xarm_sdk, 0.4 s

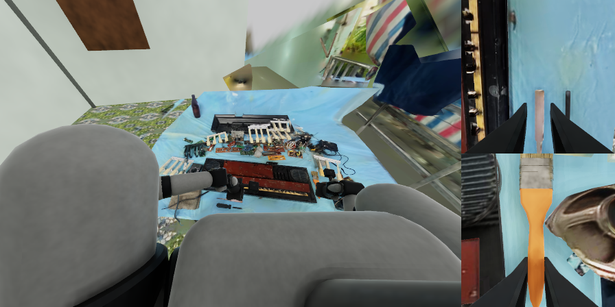R 388 -420 17, 45 -14 -88, -28 -96 1, 16. L 346 8 53, -5 -35 -94, -99 16 0, 24. Base. Camera 62 59 662, 69 -1 -72, -1 -100 0
right.set_servo_cartesian([387.8, -419.8, 17.5, 179.6, -27.8, -16.1])
right.set_gripper_position(149)
left.set_servo_cartesian([345.7, 7.6, 52.8, -179.8, -20.4, -99.0])
left.set_gripper_position(225)
base.move(0.0, 0.0, 0.0)

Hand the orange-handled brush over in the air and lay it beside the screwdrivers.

right.set_servo_cartesian([389.0, -415.4, 40.2, 179.4, -28.0, -11.7])
right.set_gripper_position(0)
left.set_servo_cartesian([357.3, 10.6, 78.9, -183.3, -28.5, -93.0])
left.set_gripper_position(494)
